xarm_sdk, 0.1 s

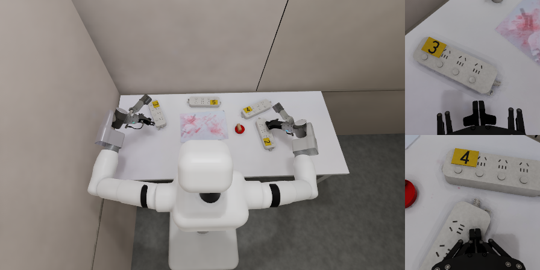R 527 -386 45, 54 45 -71, 64 -77 0, 0. L 514 329 107, 45 -36 -82, -64 -77 -1, 0. Camera -179 31 1250, 46 -1 -89, -1 -100 1
right.set_servo_cartesian([526.8, -385.7, 45.3, 179.9, -44.6, 39.9])
right.set_gripper_position(0)
left.set_servo_cartesian([514.3, 329.4, 107.4, -179.6, -35.1, -39.7])
left.set_gripper_position(0)

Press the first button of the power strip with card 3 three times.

right.set_servo_cartesian([528.0, -384.0, 53.2, 179.7, -45.0, 40.4])
